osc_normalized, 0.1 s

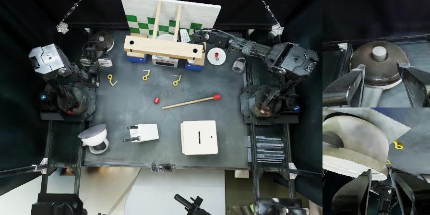R 219 -7 137, 1 66 -75, -93 -27 -25, 25. L 280 355 73, 97 0 -24, -1 -100 -3, 45. Camera -200 22 1029, 18 1 -98, 2 -100 -1

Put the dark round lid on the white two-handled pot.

[0.000, 0.000, 0.000, 0.000, 0.000, 0.000, 0.20, 0.071, -0.001, -0.019, 0.001, 0.000, 0.005, -0.43]
